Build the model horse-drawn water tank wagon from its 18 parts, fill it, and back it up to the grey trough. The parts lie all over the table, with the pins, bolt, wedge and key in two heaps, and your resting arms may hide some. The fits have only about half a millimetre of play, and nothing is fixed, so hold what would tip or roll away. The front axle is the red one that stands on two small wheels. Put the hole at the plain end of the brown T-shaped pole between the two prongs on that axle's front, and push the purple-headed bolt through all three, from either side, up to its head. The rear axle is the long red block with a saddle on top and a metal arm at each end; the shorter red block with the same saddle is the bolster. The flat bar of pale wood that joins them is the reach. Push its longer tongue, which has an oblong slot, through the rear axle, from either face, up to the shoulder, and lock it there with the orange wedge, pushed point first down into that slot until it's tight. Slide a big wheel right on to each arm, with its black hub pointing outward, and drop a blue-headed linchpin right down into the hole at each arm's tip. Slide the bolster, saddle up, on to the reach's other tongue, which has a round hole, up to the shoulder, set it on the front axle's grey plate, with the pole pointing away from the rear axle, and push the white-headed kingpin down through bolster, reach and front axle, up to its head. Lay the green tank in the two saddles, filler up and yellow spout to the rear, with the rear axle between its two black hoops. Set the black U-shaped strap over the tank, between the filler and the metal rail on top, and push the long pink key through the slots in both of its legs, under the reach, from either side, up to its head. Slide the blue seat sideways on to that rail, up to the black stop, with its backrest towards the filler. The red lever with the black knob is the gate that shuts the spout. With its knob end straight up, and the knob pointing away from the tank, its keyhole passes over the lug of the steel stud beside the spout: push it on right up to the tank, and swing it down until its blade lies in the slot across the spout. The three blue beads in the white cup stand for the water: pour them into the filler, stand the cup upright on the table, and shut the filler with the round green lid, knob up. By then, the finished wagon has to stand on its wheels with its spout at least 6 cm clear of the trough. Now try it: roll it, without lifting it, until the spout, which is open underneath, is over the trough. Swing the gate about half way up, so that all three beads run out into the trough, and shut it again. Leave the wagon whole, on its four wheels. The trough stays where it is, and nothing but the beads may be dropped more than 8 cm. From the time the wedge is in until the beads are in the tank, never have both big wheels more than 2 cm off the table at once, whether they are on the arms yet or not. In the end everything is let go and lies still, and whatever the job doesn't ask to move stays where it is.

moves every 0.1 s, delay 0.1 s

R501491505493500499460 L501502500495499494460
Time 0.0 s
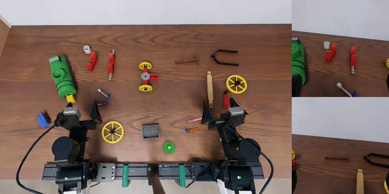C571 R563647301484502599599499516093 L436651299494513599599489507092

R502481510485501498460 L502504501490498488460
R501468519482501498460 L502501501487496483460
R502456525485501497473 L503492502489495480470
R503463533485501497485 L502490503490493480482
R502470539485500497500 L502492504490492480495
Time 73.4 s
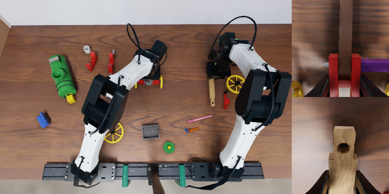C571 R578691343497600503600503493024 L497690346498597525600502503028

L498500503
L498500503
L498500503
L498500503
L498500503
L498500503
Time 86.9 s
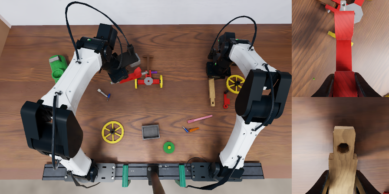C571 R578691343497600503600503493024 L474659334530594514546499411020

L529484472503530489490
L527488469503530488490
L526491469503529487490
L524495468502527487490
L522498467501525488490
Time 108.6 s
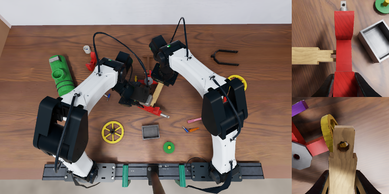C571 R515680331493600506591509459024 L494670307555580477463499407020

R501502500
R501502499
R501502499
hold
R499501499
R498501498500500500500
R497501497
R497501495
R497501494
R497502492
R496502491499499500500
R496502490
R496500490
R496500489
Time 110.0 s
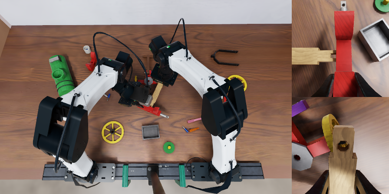C571 R515680331492599506591510459024 L494670307554581477462499407020

R495499487
R495500486
R494499484
R493499483 L502499500
R493499481 L502499501
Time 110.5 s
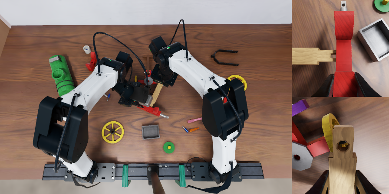C571 R514680331492599507590510458024 L494670307554581477462498407020

R492499480 L502499501
R491499479498498500500 L502499501
R491499479497497501500 L502499502
R490499479497497501500 L502499503
R490499479497497501500 L503499503
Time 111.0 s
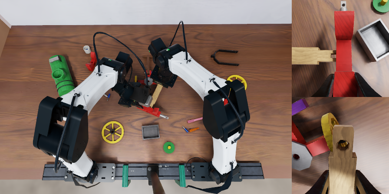C571 R514680330493599509590510458024 L494670306554581476462497407020

R490499479496497501500 L503499503
R490499479496497501500 L503499503
R490499480496497501500 L503499503
R490499480496497501500 L503499503
R490499480496497501500 L503499503
R490499480496497501500 L503499503
R490499480496497501500 L503499503
R490499480496497501500 L503499503
R490499480496497501500 L503499503
R490499480496497501500 L503499503
R490499480496497501500 L503499503
R490499480496497502500 L503499503
R490499480496497502500 L503499503
R500500500500500500500 L503499503
L503499503
L503499503
L503499503
R499500498 L502499503
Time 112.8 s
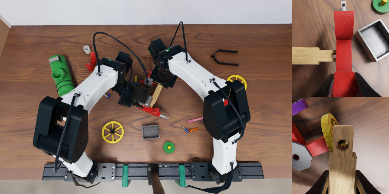C571 R515680330493599509590510457024 L494670306554581476462498407020

R499500498 L502500502
R499500499 L502499503
R499501500 L502499502
R499501500 L502499502
R499501501500498501500 L502499502
L502499501
hold
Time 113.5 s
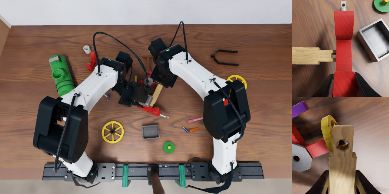C571 R515680331493599510590511457024 L494670307554581477462499407020

R498501499
R498501498
R498501498
R499501498
R499501498
R498501498
R499501498
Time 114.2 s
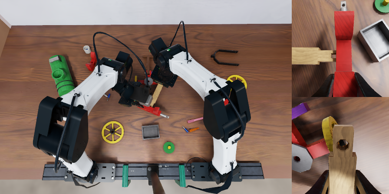C571 R515680331493599510590511458024 L494670307555581477463499407020

R499501498
R498501498
R499501498
R499501498
R497501497
R496501496500499500500
R496501494
R496501493501499500500
R496501491
R495501489
R495500488
R494500487501499499500
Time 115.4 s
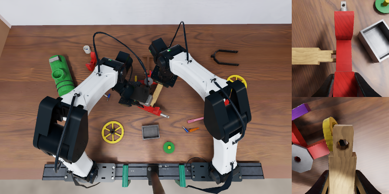C571 R515681331492599511590512459024 L494670307555580477463499407020

R494500485
R493500484
R492500483
R491500482
R490500480
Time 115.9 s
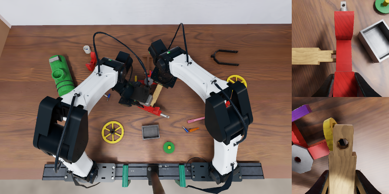C571 R515681331493599515590512459024 L495670307555580477463499407020

R489500478
R488500477497499501500
R487500476497499502500
R487500476496499502500
R487500476496498502500 L499501502
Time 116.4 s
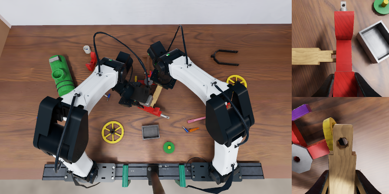C571 R515681330495598517590512459024 L495670306555580476462498407020

R487500477495498502500 L499501503
R487500477495498503500 L499501503
R487500478495498503500 L499501503
R487500478495498503500 L499501503
R487500478495498503500 L499501503
R487500478495498503500 L499501503
R487500478495498503500 L499501503
R487499478495498503500 L499501503
R487500478495498503500 L499501503
R487499478495498503500 L499501503
R487500478495498503500 L499501503
R487500478495498503500 L499501503
R487500478495498503500 L499501503
R500500500500500500500 L499501503
L499501503
L499501503
R499500498 L498501503
R499500498 L498501503
R499499499 L499501503
R500499500501500500500 L499501503
L498501503
R500498500 L498501503
R501498498 L498501502
R501498499 L498501502
L498501502
L498501502
R500498499 L498501502
L498501502
R500498499 L498501502
R500498499 L498501502
R500498499 L498501502
L498501502
L498501502
L498501502
R500498499 L498501502
R499498498502501500500 L498501502
R499498497 L498501502
R499498494 L498501502
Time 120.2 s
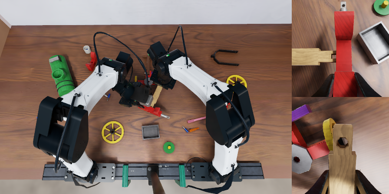C571 R515681331495598518591512459024 L495670306555580477462499407020

R499497492 L498501501
R499497491502501499500 L498501501
R499497490 L498501501
R498497489
R498496488502501499500
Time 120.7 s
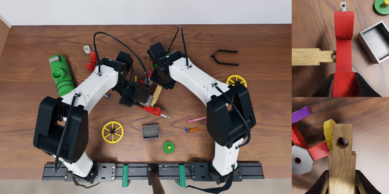C571 R515681331495598520591513459024 L495670307555580477462499407020

R497496488
R497496487
R496496486
R495496484
R494495483
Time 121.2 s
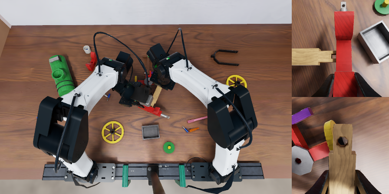C571 R515681331496597523590513459024 L495670306555580477462499407020

R494496481
R493496480 L499501501
R492495479 L499501502
R491495478 L499501502
R490495477 L499501502
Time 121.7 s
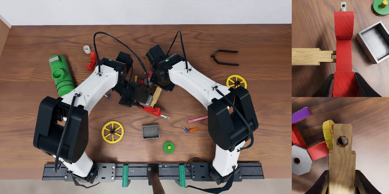C571 R515681330497597524590513458024 L495670306555580476462498407020

R490495478498499502500 L499501503
R489495478498499503500 L499501503
R489495479497499503500 L499501503
R489495479497498503500 L499501503
R488495480497498503500 L499501503
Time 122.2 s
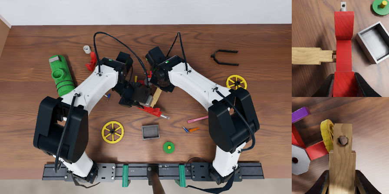C571 R515681329498597525590513457024 L495670306555580476462498407020

R488495480497498503500 L499501503
R488495480497498503500 L499501503
R488495480497498503500 L499501503
R488495480497498503500 L499501503
R488495480497498503500 L499501503
R488495480497498503500 L499501503
R488495480497498503500 L499501503
R489495480497498503500 L499501503
R489495480497498503500 L499501503
R489495480497498503500 L499501503
R500500500500500500500 L499501503
L499501503
L499501503
R499500498 L499501503
R499500498 L499501503
R498499499501499500500 L499501503
R498498500502498501500 L499501503
R498498500503498501500 L499501503
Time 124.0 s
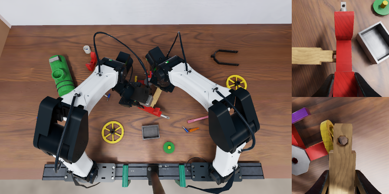C571 R515681329498597526590513458024 L495670306555580476462498407020

R499498499503498501500 L498501502
R500498497
R500498495
R500498495
R500497495
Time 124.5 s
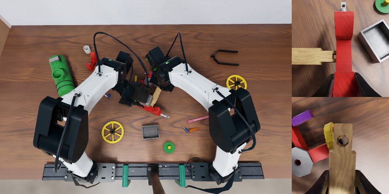C571 R515681330497596528590514459024 L495670307555580477462500407020

R500498495
R500498495
R500498495
R501498495
R501498495
R501498495
R501498495
R501498495
R501498495
R500497494
R499497493
R498497492501499500500
R498497491
R498496490501499500509
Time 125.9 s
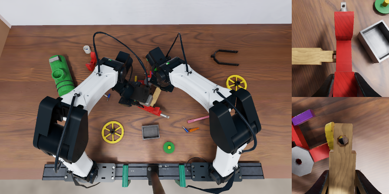C571 R515681330496596528590515459024 L495670307555580477463499407020

R497496490
R496496490502499500500
R495495490
R495495488
R494495488501499501500 L500502501
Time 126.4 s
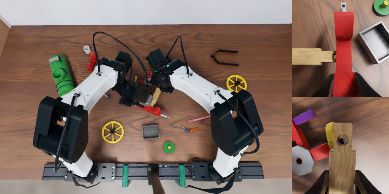C571 R515681330496595531590517460025 L495670306556579476463498407020

R493495487 L499502502
R493495485 L499502502
R492495484 L499502502
R491495483 L499503503
R491495483 L499503503503500502490
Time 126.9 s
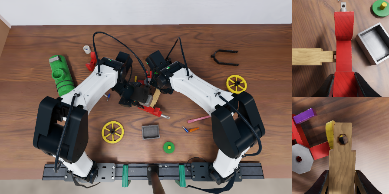C571 R515681329496595532590517460025 L495670306556579475463498407020

R490495482 L499503504503501502490
R490495482 L499503504503501502490
R490495482498498502500 L499503504503500502490
R490495484498498502500 L499503505503500502490
R491495485498498502500 L499503505503500502490
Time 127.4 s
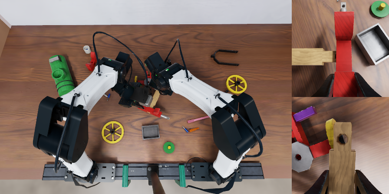C571 R514681328497594533590517460025 L495669305556579475462497407020

R491495485498498502500 L499503505503500502490
R491495485498498502500 L499503505503500502490
R491495485498498502500 L499503505503500502490
R491495485498498502500 L499503505503500502490
R491495485498498502500 L499503505503500502490
R491495485498498502500 L499503505503500502490
R491495485498498502500 L499503505503500502490
R491495485498498502500 L499503505503500502490
R491495485498498502500 L499503505503500502490
R491495485498498502500 L499503505503500502490
R491495485498498502500 L499503505503500502490
R493495488 L499503505503500502490
R496496490500499501500 L499503505503500502490
R497496492 L499503505503500502490
R500496494501499500500 L499503505503500502490
R501497496501500499500 L499503505503500502490
R501496496 L499503505503500502490
R501496496502500499500 L499503505503500502490
R502496497 L499503505503500502490
R502496496 L499503505503500502490
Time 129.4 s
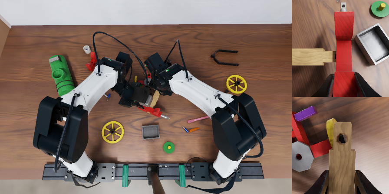C571 R514681328497594534590517460025 L495669305556579475462497407020

R502496495 L499503505503500502490
R502496495 L499503505503500502490
R502496496 L499503505503500502490
R502496495 L499503505503500502490
R502496495 L499503505503500502490
R502496495 L499503505503500502490
R502496496 L499503505503500502490
R502496496 L499503505503500502490
R502496496 L499503505503500502490
R502496496 L499503504503500502490
R502496496 L499503504503500502490
R502496496 L499503504503500502490
R501497494 L499503504503500502490
R500497493501500500500 L499503504503500502490
R500497491 L499503504503500502490
R499496490 L499503504503500502490
R499496489501500499500 L499503504503500502490
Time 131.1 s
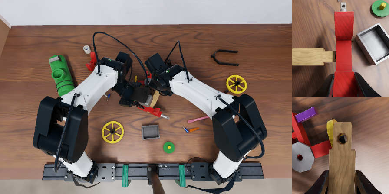C571 R514681328496593535590519460025 L495670306556579475462497407020

R498496488 L499503504503500502490
R498496487502500500500 L499503504503500502490
R497495487 L499503504503500502490
R497495485 L499503504503500502490
R496495484 L499503504503500502490
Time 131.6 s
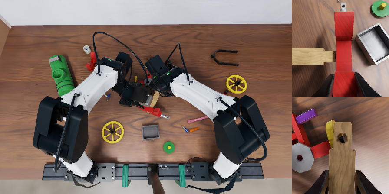C571 R515681328497592538589520459025 L495670306556579475462497407020

R494496483 L499503504503500502490
R493496482 L499503504503500502490
R492496481 L499503504503500502490
R492496481 L499503504503500502490
R493496482 L499503504503500502490
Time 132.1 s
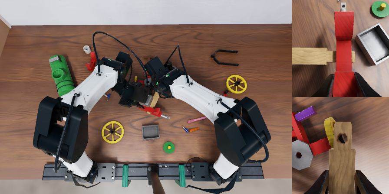C571 R514680326498592539589519459025 L495669306556579475462497407020

R494496484 L499503504503500502490
R494496485 L499503504503500502490
R495496486 L499503504503500502490
R495496487 L499503504503500502490
R495496487 L499503504503500502490
R495496487 L499503504503500502490
R495496487 L499503504503500502490
R495496487 L498503505503500502490
R495496487 L499503504503500502490
R495496487 L499503504503500502490
R495496487 L499503504503500502490
R495496487 L499503504503500502490
R495496487 L499503505503500502490
R495496487 L498503504503500502490
R497496490500498501500 L499504504503500502490
R499496492 L499503504503500502490
R500497495501499501500 L498503504503500502490
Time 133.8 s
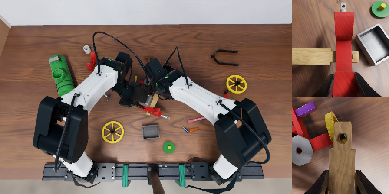C571 R514680325497592539589520459025 L495669306556579475462497407020

R501497497 L499503504503500502490
R502496497501499501500 L499503504503500502490
R502496497502499502500 L499503504503500502490
R503496496 L499503504503500502490
R503496495 L499503504503501502490
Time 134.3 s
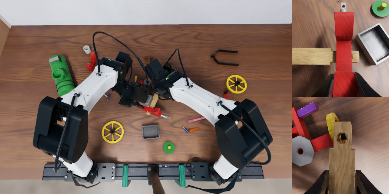C571 R513681326496591541589522460025 L495670306556579476463498407020

R502496495 L499503503
R502495495 L499503502
R502496495 L499503502
R502495495 L499503502
R502496495 L499503502
R502496495 L499503502
R502495495 L499503502
R502496495 L499503502
R502495495 L499503502
R502496495 L499503502
R502495495 L499503502
R500496494 L499503502
R499497492 L499503502
R498497491501499501500 L499503502
R498497490 L499502502
R498496489501499501500 L499502502
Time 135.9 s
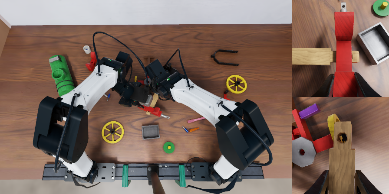C571 R513681326495590542588524460025 L495670306556579476463498407020

R497496488501499501500 L499502502
R496496487 L499502502
R496496487 L499502502
R495497486 L499502503
R495497486 L499502503
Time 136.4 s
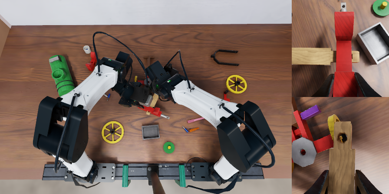C571 R513680326495590544588525460025 L495670306556579476462498407020

R495497486 L499502503
R496497487 L499502503
R496497488 L499502503
R496497489 L499502503
R496497489 L499502503
R497497489 L499502503
R497497489 L499502503
R497497489 L499502503
R497497489 L499502503
R497497489 L499502503
R497496489 L499502503
R497496489 L499502503
R497496489 L499502503
R498497491 L499502503
R500498493500499500500 L499502503
R499498492 L499502503
R498497490 L499502503
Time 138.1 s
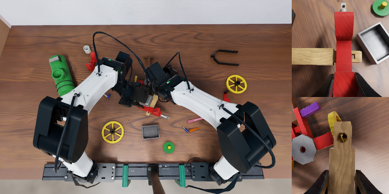C571 R513681325494590544588525460025 L495670306556579476462498407020

R498497490 L499502503
R499497491 L499502503
R499497491 L499502503
R498497491 L499502503
R499497490 L499502503
R498497491 L499502503
R499497491 L499502503
R499497491 L499502503
R498497491 L499502503
R498497491 L499502503
R498497491 L499502503
R498497491 L499502503
R499497491 L499502503
R500498493 L499502503
R501499496497499498500 L499502503
R501499496497499498500 L499502503
R501498496498499498500 L499502503
R500499497 L499503503502500502490
R500500497 L498503503502500502490
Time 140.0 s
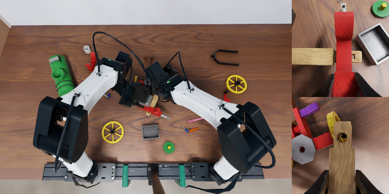C571 R513680325495590544588525459025 L495669306556579475462498407020

R500500497 L498503503502500502490
R500500497 L498503503502500502490
R500500497 L498503503502500502490
R500500497 L498503503502500502490
R500500497 L498503503502500502490
R500500497 L498503503502500502490
R500500497 L498503503502500502490
R500500497 L498503503502500502490
R500500497 L498503503502500502490
R500500497 L498503503502500502490
R500500497498499499516 L499503503502500502490
R500500497498499499516 L498503503502500502490
R504497503501501498508 L494506494498500505490
R510495510505503495500 L494509489495500506490
R511495512506503494500 L494509489495500506490
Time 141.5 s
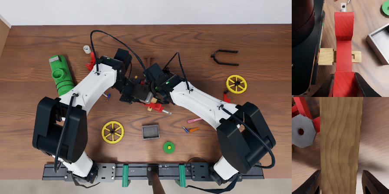C571 R510682320489593536589525461040 L496668310560578481462506408020

R511495511506503494500 L495509491496500506490
R510494511506503495500 L495509493497500505490
R508494510505503496500 L496508494498500504490
R507494509497501497500 L496507494498500503490
R507494509489500498500 L497506494498500503490
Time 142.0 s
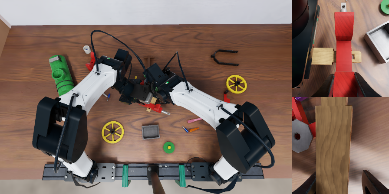C571 R512681321494593537590521461040 L495669309558579480463503407020

R504496510484498501500 L497505496
R503498510482497504500 L498503497
R500499507481497506500 L499502498
R499499505481496506500 L499502499
R498499505483497506500
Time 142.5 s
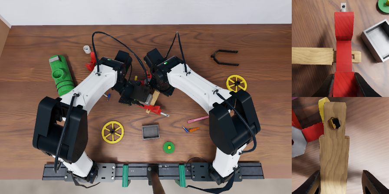C571 R514680323496599512591508459040 L495670308556580479463501407020

R498499505485497506500
R498500504489498506500
R498500503493499506500
R498499502496500505500
R498499501497501504500
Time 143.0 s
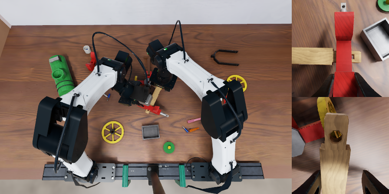C571 R514679325494600499592505461040 L494670308555581479463501407020

R499499501498501504500
R499500500498501504500
R499500500498501503500
hold
hold
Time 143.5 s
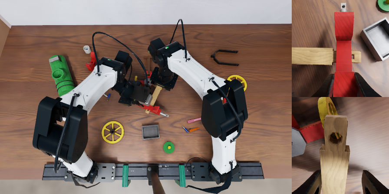C571 R514679325492600498592507461040 L494670308555581479463501407020

hold
hold
hold
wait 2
R500501503502501500500
R499501507503501501500
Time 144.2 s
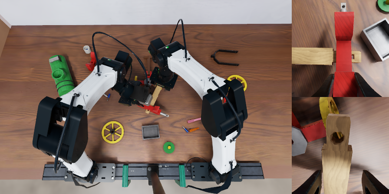C571 R514679325491600497592507461040 L494670308555580479463501407020

R500501507503501500500
R499502509504501501500
R499502510505501501500
R499502508504501500500
R501502505503501500500
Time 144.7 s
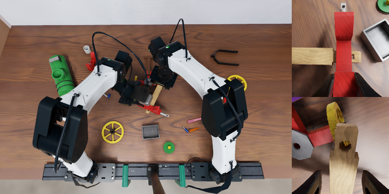C571 R513679327489599501591510460040 L495670308556580479463501407020

R501502505503501500500
R501502503
R502503501
R502503500
R502503500
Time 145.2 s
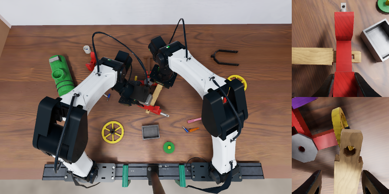C571 R512679329488599502591512460040 L495670308556580479463501407020

R502503500
R503503498
R503502498
R502500499
R502498500
